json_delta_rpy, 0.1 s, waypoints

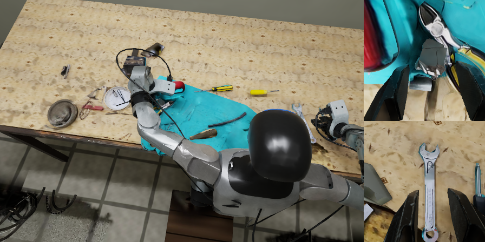R 255 -259 80, 62 25 -75, 36 -93 -1, 27. L 278 330 35, 1 -21 -98, -100 -3 0, 45. Camera -138 174 860, 38 5 -92, 14 -99 0

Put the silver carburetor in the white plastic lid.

{"right": {"position": {"x": 0.2, "y": -0.4, "z": 0.0}, "rotation": {"roll": 0.3, "pitch": 0.1, "yaw": 0.4}}, "left": {"position": {"x": 0.1, "y": -3.2, "z": -11.9}, "rotation": {"roll": 0.9, "pitch": 0.3, "yaw": -1.6}, "grip": 0.54}}
